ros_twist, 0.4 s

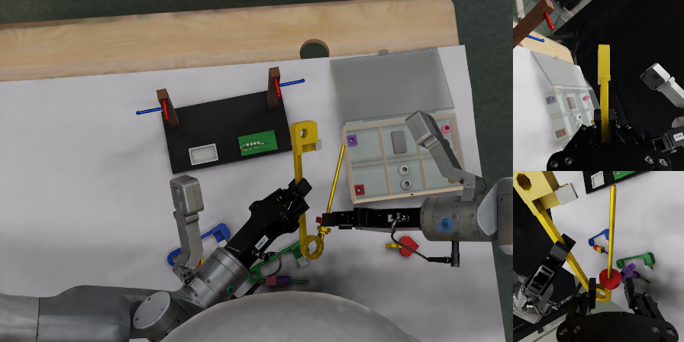R 243 -117 180, 12 76 -64, -6 -64 -77, 34. L 291 -61 204, 68 -71 -16, -33 -49 80, 8. Camera 133 11 1190, 19 -2 -98, -8 -100 0

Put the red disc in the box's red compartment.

right_twist: {linear: {x: 0.002, y: 0.016, z: -0.014}, angular: {x: 0.00, y: 0.00, z: 0.00}}
right_gripper: {position: 0.034}
left_twist: {linear: {x: 0.000, y: 0.000, z: 0.000}, angular: {x: 0.00, y: 0.00, z: 0.00}}
left_gripper: {position: 0.000}
